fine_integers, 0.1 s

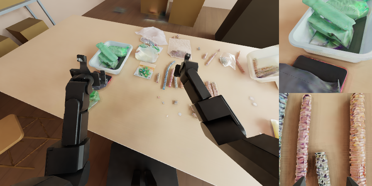R 651 -254 71, 48 -13 -87, -28 -96 -1, 38. L 561 265 196, 91 8 -41, 4 -99 -12, 99. Base. Camera 218 25 562, 50 0 -86, -1 -100 0
65086,-25375,7134,29466,-4228,7885,3822,56089,26488,19642,-25412,545,-16298,9894,0,0,0

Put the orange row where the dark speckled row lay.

64854,-28408,6939,29440,-4214,7967,3488,56091,26481,19634,-25422,553,-16291,9894,0,0,-4
